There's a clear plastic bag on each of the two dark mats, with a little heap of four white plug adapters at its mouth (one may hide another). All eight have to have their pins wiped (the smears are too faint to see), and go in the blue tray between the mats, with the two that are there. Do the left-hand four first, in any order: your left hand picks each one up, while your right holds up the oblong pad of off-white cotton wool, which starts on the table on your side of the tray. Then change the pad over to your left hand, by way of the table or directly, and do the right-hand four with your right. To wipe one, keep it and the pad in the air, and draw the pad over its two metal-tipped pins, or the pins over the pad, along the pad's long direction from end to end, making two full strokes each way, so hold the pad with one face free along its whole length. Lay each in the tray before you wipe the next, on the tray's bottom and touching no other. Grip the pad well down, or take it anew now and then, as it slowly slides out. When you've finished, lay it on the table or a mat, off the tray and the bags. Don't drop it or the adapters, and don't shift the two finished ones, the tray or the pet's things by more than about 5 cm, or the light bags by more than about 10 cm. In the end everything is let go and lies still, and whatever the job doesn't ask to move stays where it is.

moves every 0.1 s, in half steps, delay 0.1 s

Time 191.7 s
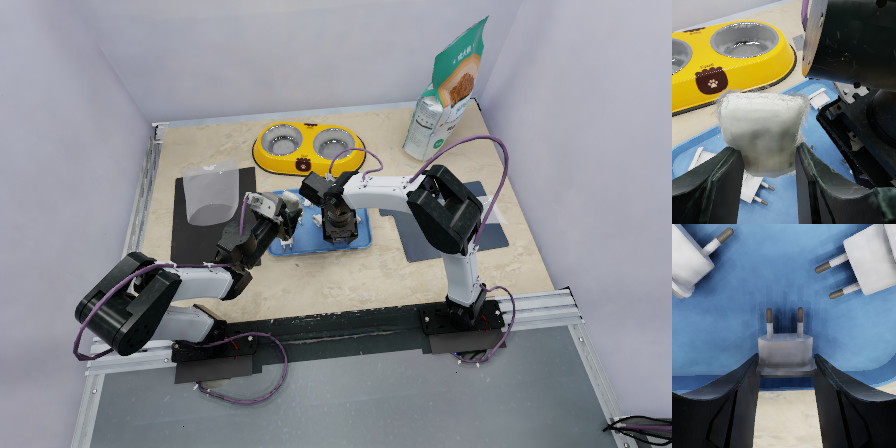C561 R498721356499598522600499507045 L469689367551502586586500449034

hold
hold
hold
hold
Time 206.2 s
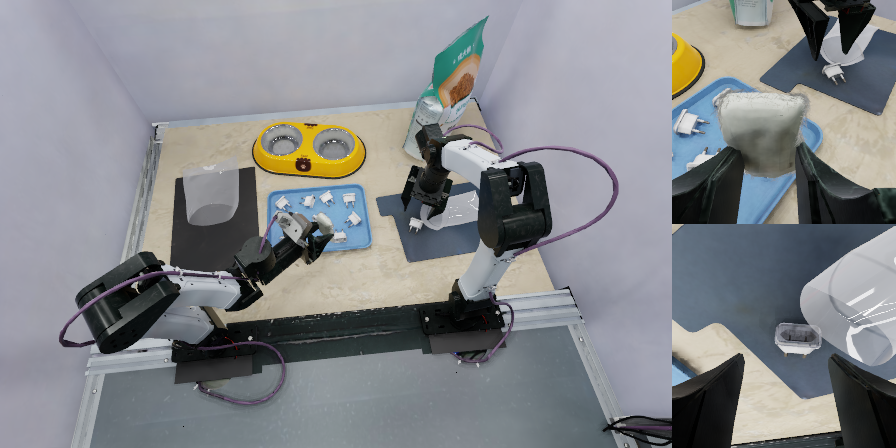C561 R553712374497599512593507464063 L490688350573502568568500427034

R498492500
hold
hold
hold
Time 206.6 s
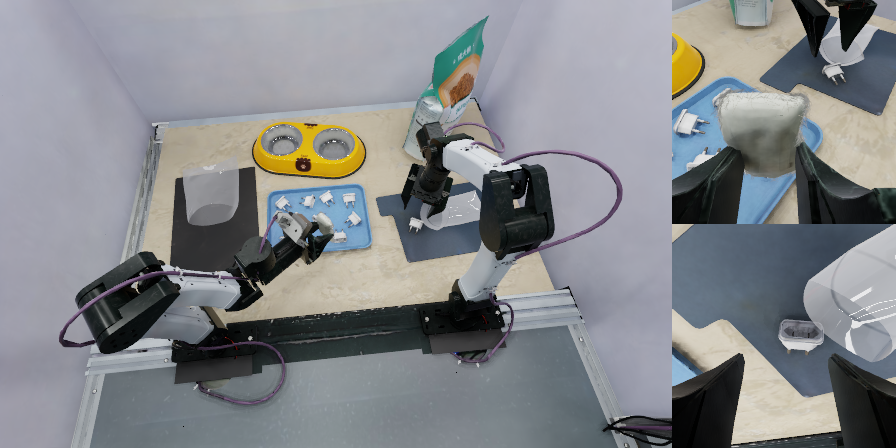C561 R552711374497599514593508464063 L490688350573502568568500427034

hold
R505516492492504499500
R509532487486510499500
R510546483480510496500
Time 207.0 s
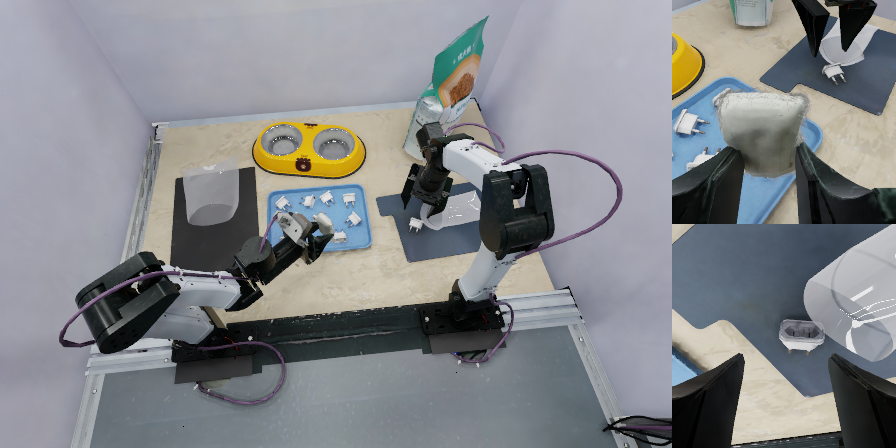C561 R552711374497599514592509462063 L490688350573502568568500427034

R510562479474508496500
R508564479472504496500
R510558479476502496500
R507542485482502496500
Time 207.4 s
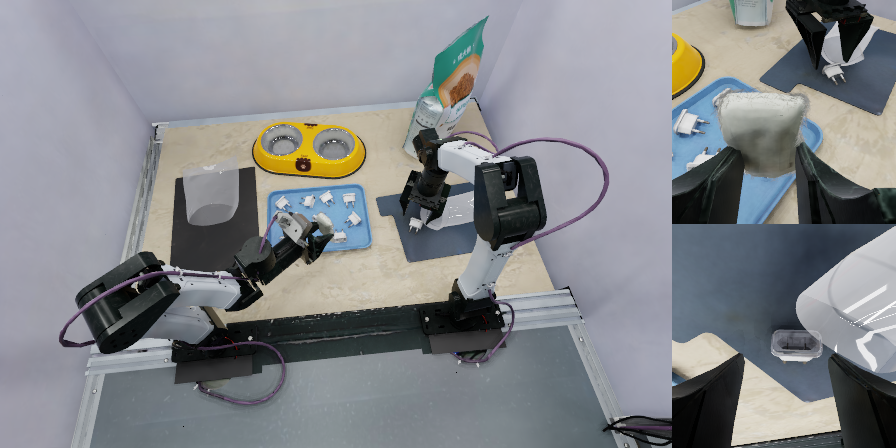C561 R552717372499600505591503460063 L490688350573502568568500427034

R507530489486502497500
R507522491490502499500
R507520493492502499500
R507520495492502499500
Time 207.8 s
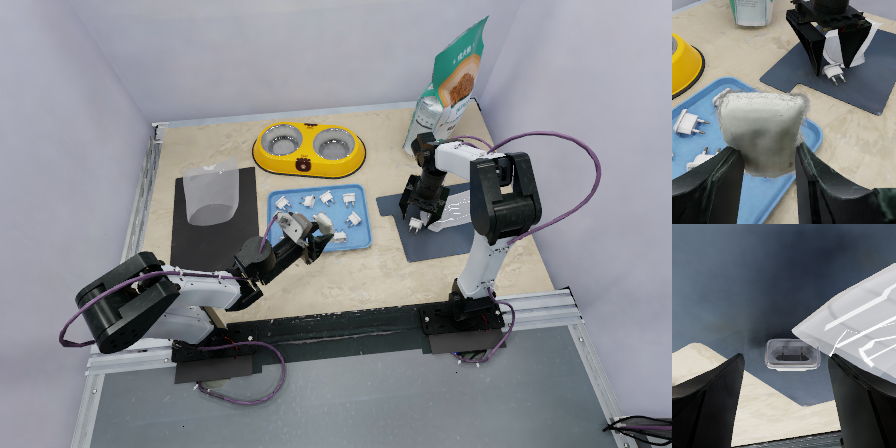C561 R553720371499600501591501459063 L490688350573502568568500427034

R507518495492502499500
R507518493492502499500
R507518493492502499500
R507518495492502499500
R507518495492502499500
R510514499494502499521
R512512503496504500521
R524512504496508498515
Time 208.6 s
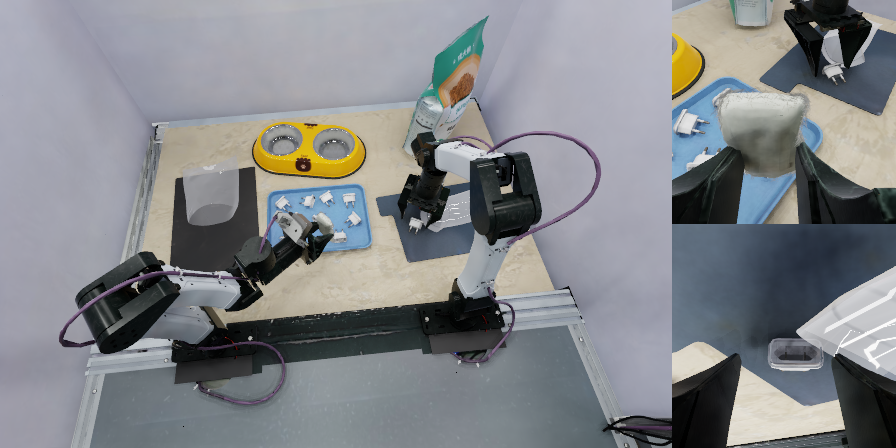C561 R552720372497600501591503459075 L490688350573502568568500427034

R542516504495510493500
R548516504495512491500
R554518503495512491500
R552502505501508490500
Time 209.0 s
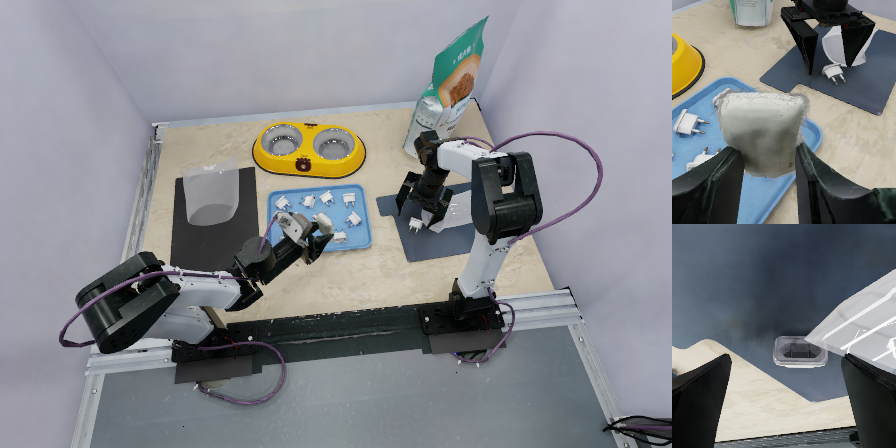C561 R552719372494600501589506456082 L490688350573502568568500427034

R550488506507508489500
R538476505513500487471
R516464503517494489471
R498468504517488493479
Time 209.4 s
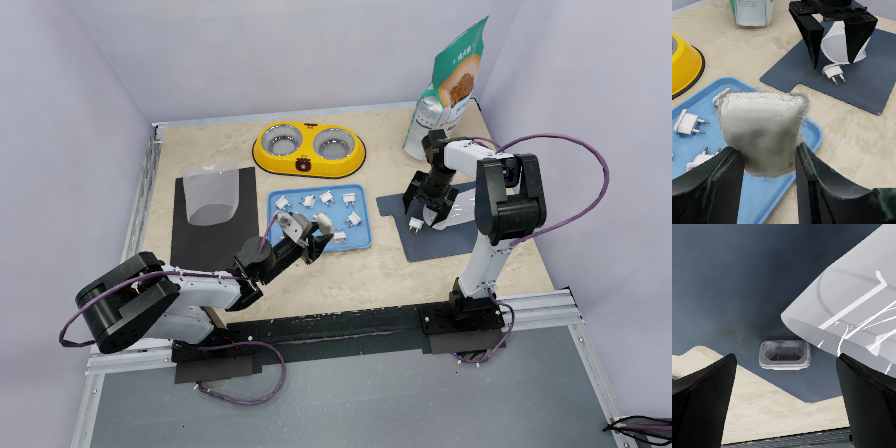C561 R555718373495600503587506451065 L490688350573502568568500427034

R492476503512488495500
R490492499505486494500
R490498497503486494500
R496500500503490494500
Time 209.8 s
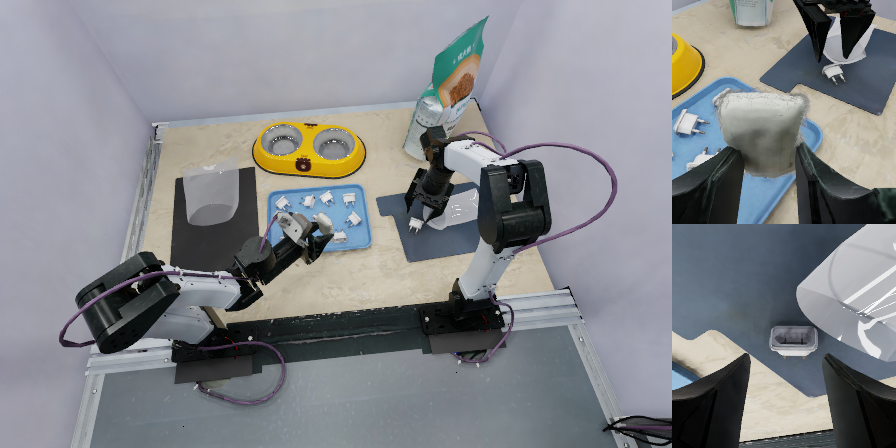C561 R553714373495600508589508455054 L490688350573502568568500427034

R502500500503492494500
R506500503503494494500
R508500503503494494500
R508500503503494494500
R508500503503494494500
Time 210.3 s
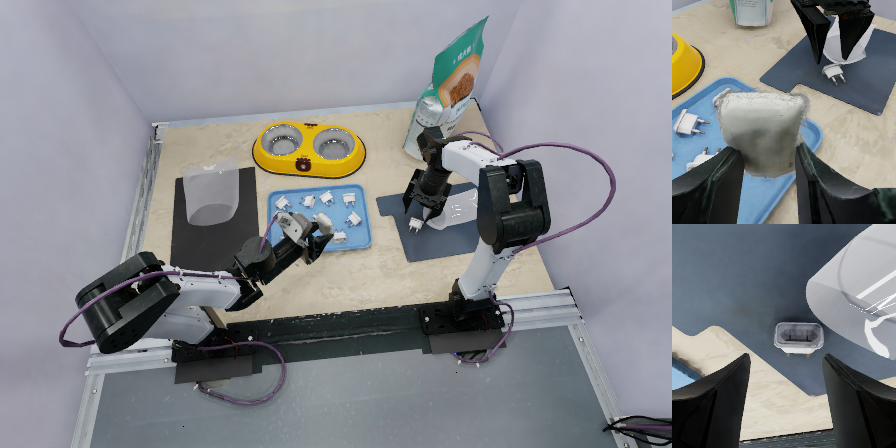C561 R552714373495600508590508456054 L490688350573502568568500427034

R506498503503496494500
R504498502
hold
hold
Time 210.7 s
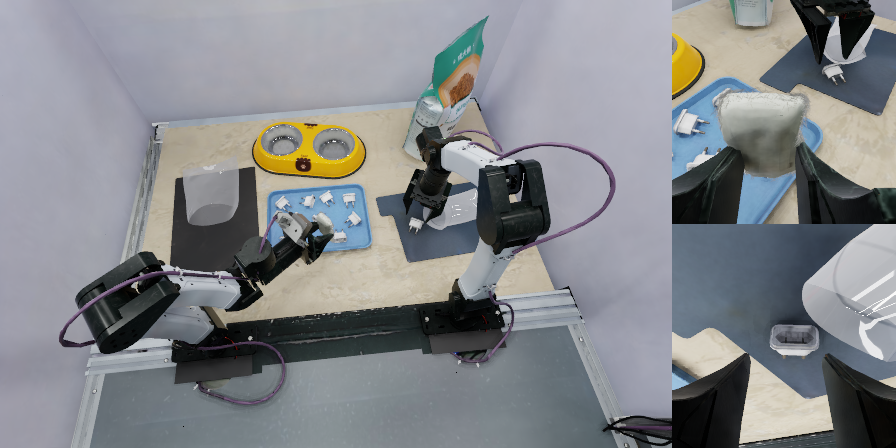C561 R553714373498600508590506458054 L490688350573502568568500427034

hold
hold
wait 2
R494498497514500495500
R490496495529502491500
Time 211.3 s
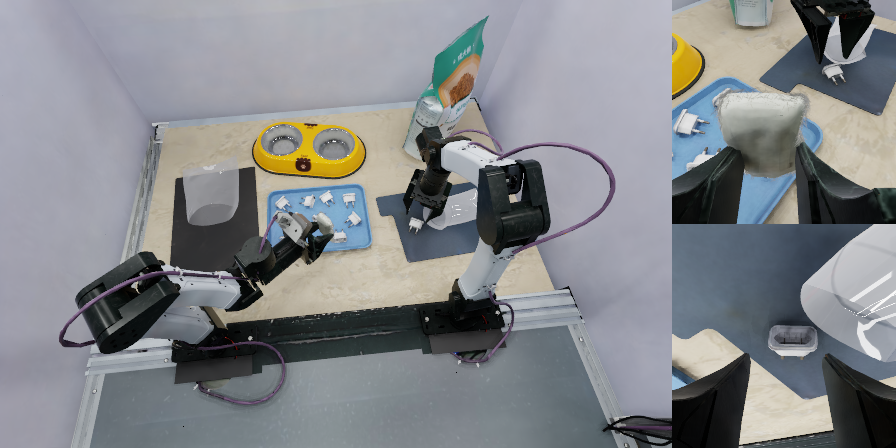C561 R553714373498600509591505458054 L490688350573502568568500427034

R487502489541502486500
R488504497546506482500
R495516510533510487500
R502524518517512489500
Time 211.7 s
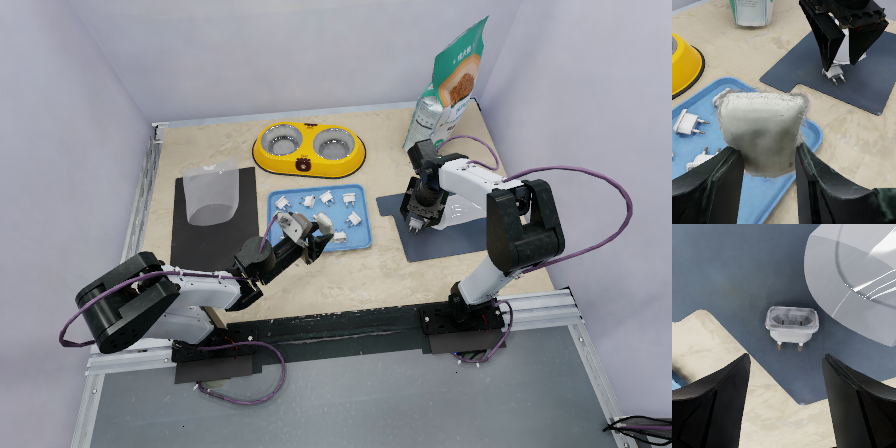C561 R551714368503598521593505463054 L490688350573502568568500427034

R506524521507512495500
R507528515500510496500
R505530507496508496500
R506532503494508495500
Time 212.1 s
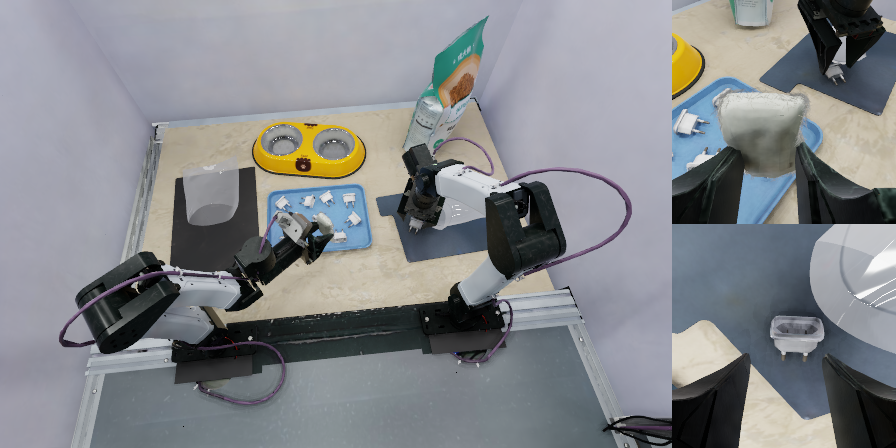C561 R551716369508596528593503463054 L490688350573502568568500427034

R504528500494506497500
R504528500494506497500
R504526500494506497500
R504524500496506498500
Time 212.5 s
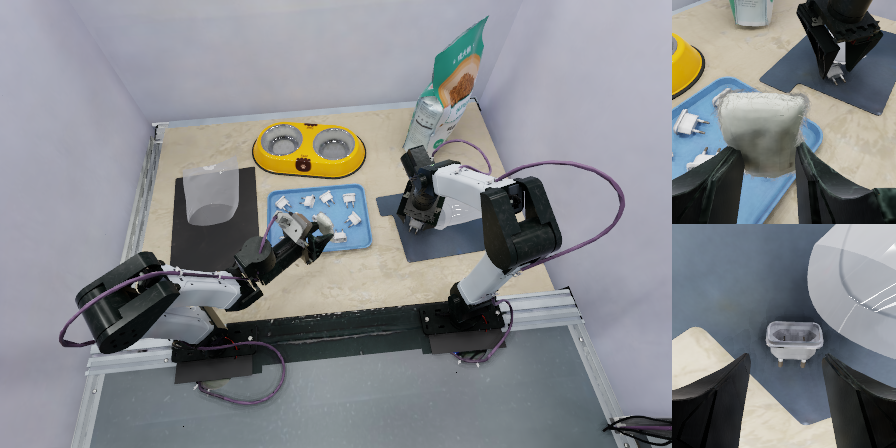C561 R551719368509596525593501462054 L490688350573502568568500427034

R504520502496506498500
R504514504498506500500
R504514502498506500500
R504514504500506500500
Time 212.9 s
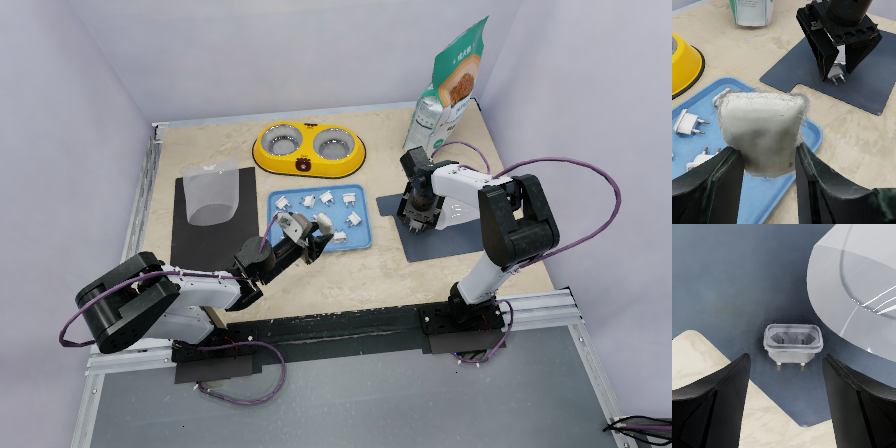C561 R551720368510597524593500462054 L490688350573502568568500427034

R502512504500506500500
R502512502
R504510500
R504506498
R504502498
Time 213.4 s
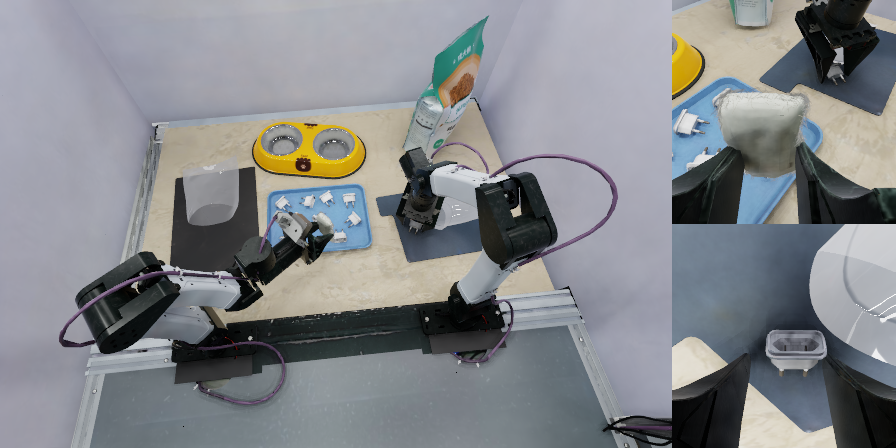C561 R551721369510597523592500460054 L490688350573502568568500427034

hold
hold
hold
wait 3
R500500500500500500460
